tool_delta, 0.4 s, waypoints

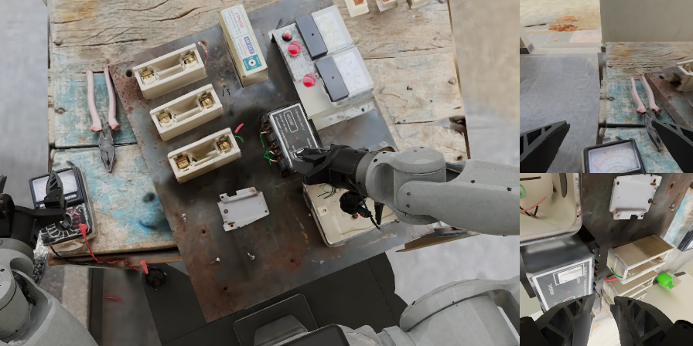R 72 1068 230, -66 68 32, -74 -53 -40, 20. L -399 1042 180, -8 57 82, 100 1 10, 79. Camera 1218, 0 98 18, 100 0 0

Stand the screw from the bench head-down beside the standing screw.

R453405465502498566499
